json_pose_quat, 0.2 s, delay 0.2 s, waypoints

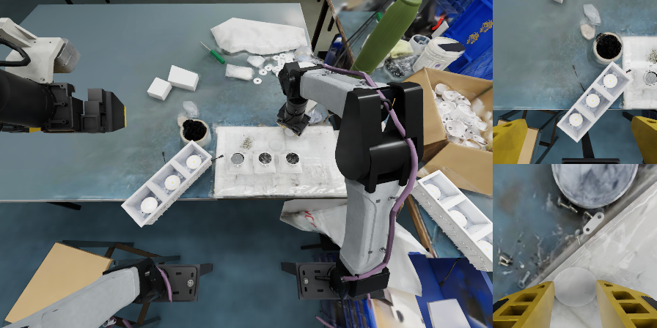R 466 -162 13, 15 -13 -98, -65 -76 0, 37. L 275 277 302, 46 2 -89, 2 -100 -1, 94. Camera 58 4 556, 44 -1 -90, -1 -100 0
{"right": {"position": [0.466, -0.162, 0.013], "rotation": [0.035, 0.933, -0.344, 0.096], "gripper": 0.037}, "left": {"position": [0.275, 0.277, 0.302], "rotation": [0.007, -0.971, -0.007, -0.239], "gripper": 0.094}}

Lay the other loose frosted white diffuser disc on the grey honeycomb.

{"right": {"position": [0.468, -0.162, 0.013], "rotation": [0.034, 0.937, -0.336, 0.091], "gripper": 0.033}, "left": {"position": [0.274, 0.277, 0.302]}}
